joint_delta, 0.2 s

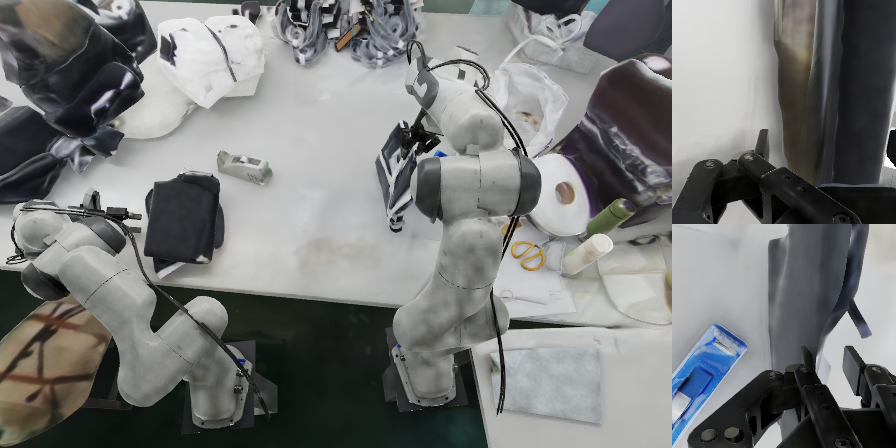R joints 4 17 -17 -101 21 98 -19, 556 -335 255, -24 34 -91, 7 94 34, 29. L joints 47 66 4 -60 -43 75 -126, 514 612 57, 7 -89 -44, 4 -44 90, 88. Camera -182 -46 1159, 49 -3 -87, -9 -100 -2

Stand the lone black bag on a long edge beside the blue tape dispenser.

R499507497516485488502471
